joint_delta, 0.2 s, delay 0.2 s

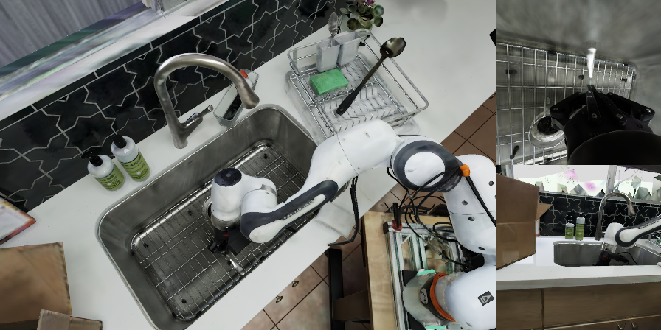R joints 115 -62 -123 -101 -39 131 43, 633 -96 100, 3 36 -93, 63 72 29, 4. Camera 549 121 1151, 3 -46 -89, -100 -8 1

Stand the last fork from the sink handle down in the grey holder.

R488520509485498481507496
